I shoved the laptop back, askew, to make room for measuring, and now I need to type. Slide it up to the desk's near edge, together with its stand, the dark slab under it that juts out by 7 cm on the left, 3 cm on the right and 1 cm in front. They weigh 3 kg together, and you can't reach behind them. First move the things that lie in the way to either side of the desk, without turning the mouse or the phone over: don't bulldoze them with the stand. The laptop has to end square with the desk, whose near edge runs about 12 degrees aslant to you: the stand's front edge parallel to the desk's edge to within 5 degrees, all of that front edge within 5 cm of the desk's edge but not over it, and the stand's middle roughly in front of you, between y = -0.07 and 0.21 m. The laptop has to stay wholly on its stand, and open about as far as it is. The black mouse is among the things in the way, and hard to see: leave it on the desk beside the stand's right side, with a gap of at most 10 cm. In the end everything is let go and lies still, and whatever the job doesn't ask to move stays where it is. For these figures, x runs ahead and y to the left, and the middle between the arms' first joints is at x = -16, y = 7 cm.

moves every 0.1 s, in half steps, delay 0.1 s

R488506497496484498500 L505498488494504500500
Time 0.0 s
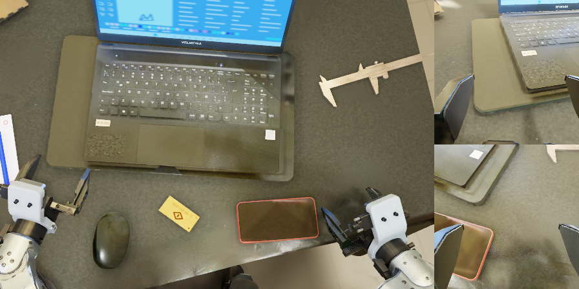C576 R566692272465559573591506540082e557678207 L446694288527526593596497473082e455687206

R476512494494468496500 L512496475486510499500
R466518492492456493500 L514494465482512499500
R461518491494452496500e537474492 L517492463482514499500
R461516491494452494500e541468493 L521492459480512499500
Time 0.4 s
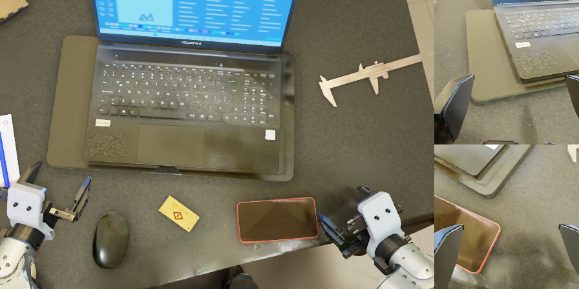C576 R563694271455563563584504555082e560676207 L447694284530533589595495470082e452686205

R459516491494452496500 L523494455478510498500
R456516493496452496500 L529500452478506500500
R463516491496452496500 L532506450478504502500
R464514492496452494500e531472516 L535510450479498507500
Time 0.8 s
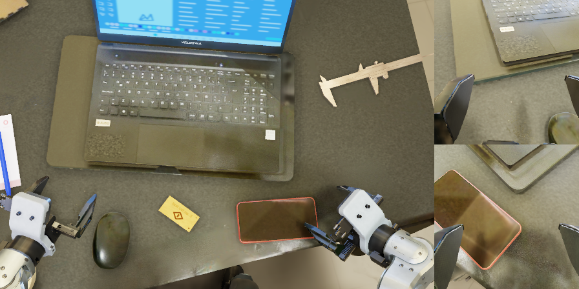C576 R557697269442568546565504576082e565672207 L451693277534544583594491466082e449685202

R464514492497454492500e533468518 L533514452481494511500
R463514491497454492500 L531518456483488511500
R460514493498454496500 L545512459485490507500e391416446
R464514494498454494500 L556500468492488499500
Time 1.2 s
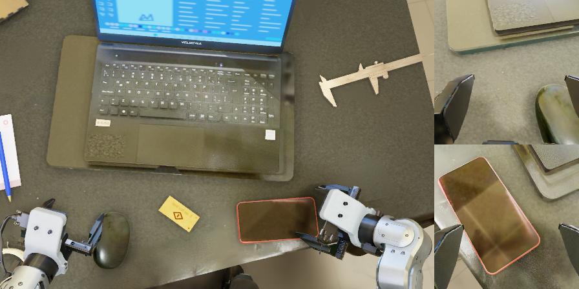C576 R552700268436572526541504591082e570667210 L453697268524557578596498472082e442679195

R469516490499454492500e516476531 L552504472494484498500
R482510493501470492500e519472519 L535500482496490496500
R480506495500472496500 L529502482496490498500
R476504498502474498500 L523502484496488498500
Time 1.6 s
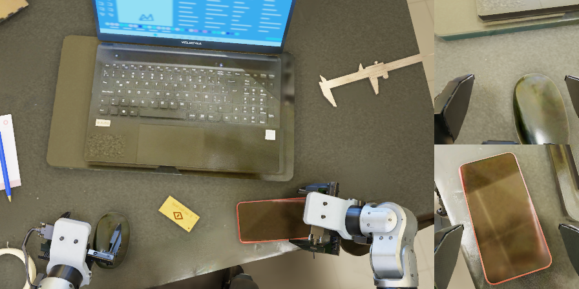C576 R547703266436576509518504598082e572664215 L460699264517561577598500479082e428667194

R480504501502474496500 L525506480496490502500
R490504499502482496500e511478517 L521502485498492498500
R494502502502486496500e515472517 L519502485496494498500
R490500501502486500500 L515500487496494500500
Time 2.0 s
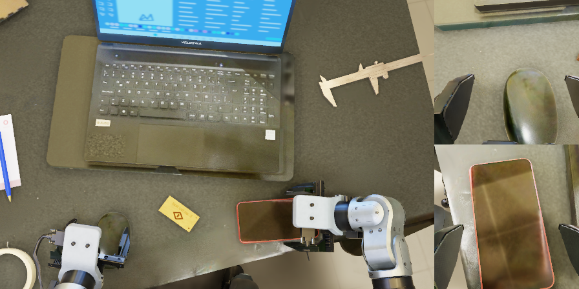C576 R545705266437578500504503600082e572663218 L462700262511563577599502485082e424663199

R482500503502484502500 L517500485
R486500503504482498500 L517504481496494498500
R488500503504482496500e504482522 L517504485496494500500
R494500504502490498500e507482517 L513498493
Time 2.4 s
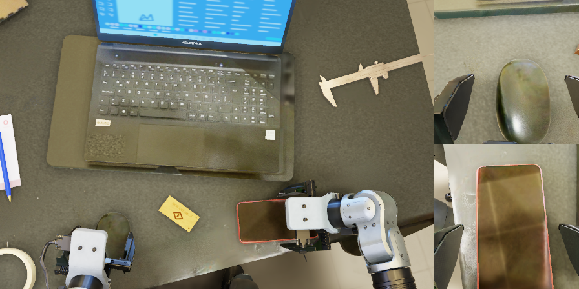C576 R542706265439579494494503600082e573661221 L464702260507565575599502489082e422663203

R496496504 L509496493
R496494506 L507496492
R499490510 L506492496
R501490512 L506492498
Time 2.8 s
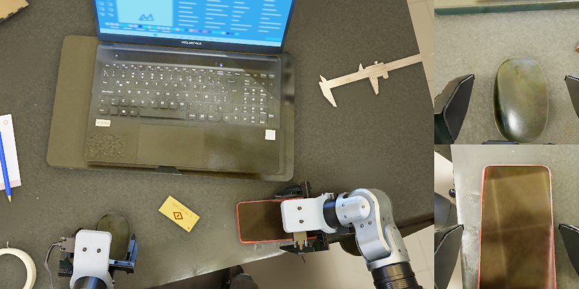C576 R541706265440579491490504599082e574659222 L465702259505566575599503490082e422663205

R501490512 L506492500
R501492510 L506492500
R502494506 L506492500
R502496504 L506492498
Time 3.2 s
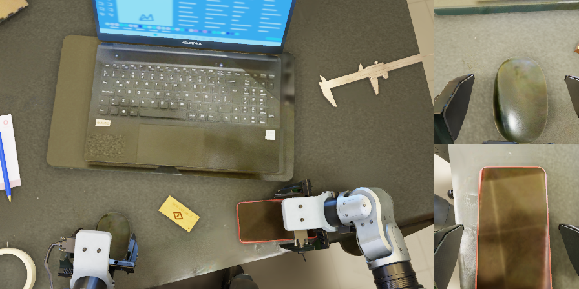C576 R541706265439579492491503600082e574659223 L464702259505566575599503490082e422663205

L506492498
L508492499
L508492499
L508492499
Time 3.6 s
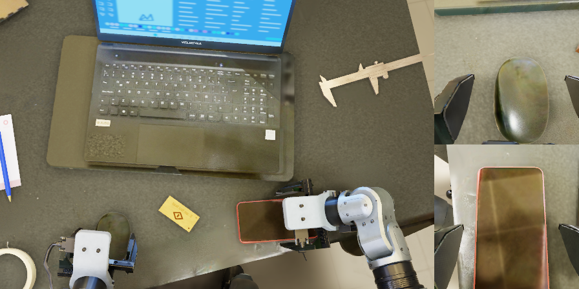C576 R541705266439579492491503600082e574659223 L464702259505566575599504490082e422663205

L508492499
L508492499
R496510500 L508506497502500496500
R494518502 L508518495
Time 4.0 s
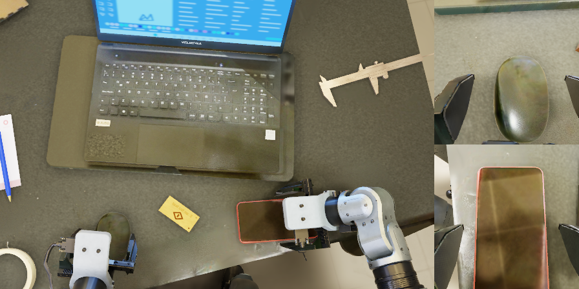C576 R541705266439579492491503600082e574659223 L464702259505566575599503490082e422663205

R494524500 L504526496502498498500
R496520498 L492526497
R498516496e504490506 L482536499497494510500
R498514496e506488506 L476544500495494512500
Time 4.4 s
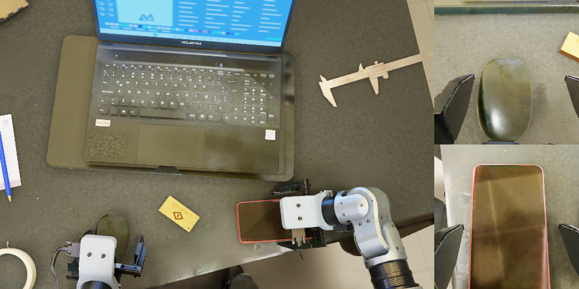C576 R541708267439579493491502600082e573660223 L468702258510563577599497489082e424665203

R498514494 L474550500495494514500
R494516494 L466558500493494516500
R498514496 L466560500493494516500e500502504
R496514496 L464560498491494515500e500500506
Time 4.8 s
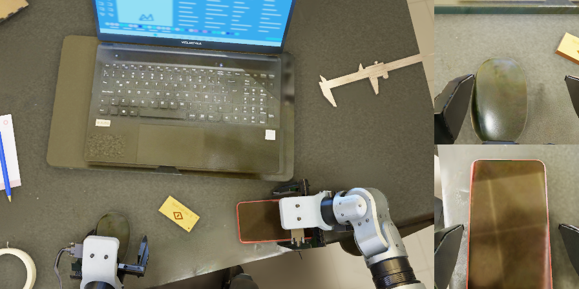C576 R541710266439579493491502600082e573659224 L470703258511562578599496489082e425666202

R498512496 L466554498491494517500
R498508496 L464548498493494518500
R498504498e502492504 L464544498493494518500
R498504496e504492504 L464544498493494518500
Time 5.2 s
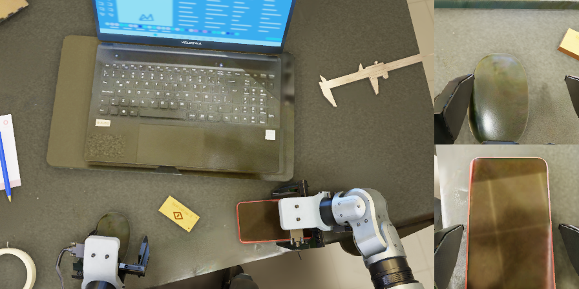C576 R541711266439579493491502600082e573659224 L470705259511562577599495489082e425666203

R498504496 L466542498493494516500
R496504494 L466542498493494516500
R500504496 L470536498493496514500
R500502496 L478528496493496512500
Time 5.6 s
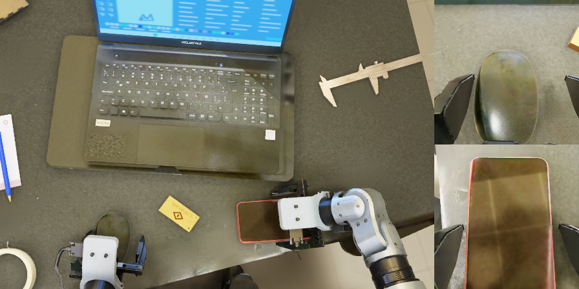C576 R541711266439579493491502600082e573659225 L468707259508563577600499490082e425666203

R500502498 L484518497495498508500
L492510497
L496506500
hold
